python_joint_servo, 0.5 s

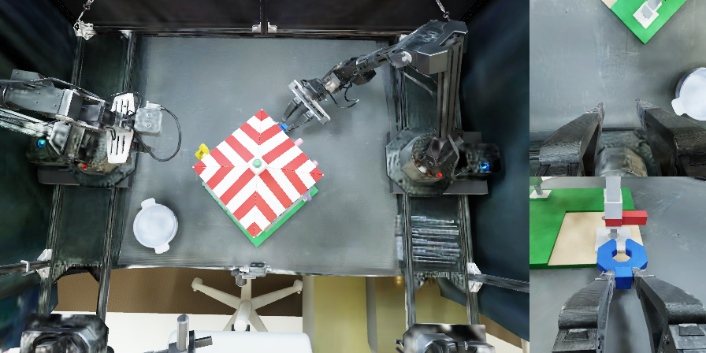R joints -46 33 32 -93 -74 24, 98 -73 46, -64 72 -27, 74 67 1, 16. L joints -7 -41 41 3 70 -9, -9 258 216, -1 -34 -94, -100 0 1, 31. Camera -218 -22 935, 18 1 -98, 3 -100 0
right.servo_j([-0.799, 0.570, 0.565, -1.617, -1.294, 0.415])
right.gripper.move(0.016)
left.servo_j([-0.130, -0.718, 0.711, 0.058, 1.218, -0.153])
left.gripper.move(0.031)

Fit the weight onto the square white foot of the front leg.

right.servo_j([-0.788, 0.587, 0.563, -1.615, -1.307, 0.408])
right.gripper.move(0.000)
left.gripper.move(0.032)
